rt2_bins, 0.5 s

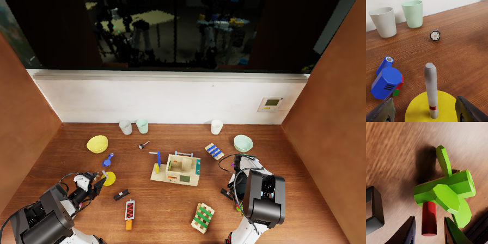R 199 -327 55, -41 -7 -91, -76 -52 39, 23. L 310 351 99, 86 -43 -25, -46 -88 -7, 52. Camera -57 -32 886, 69 -3 -73, -1 -100 3

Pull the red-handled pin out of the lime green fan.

0 126 128 123 128 128 128 195 138 125 126 129 127 128 117
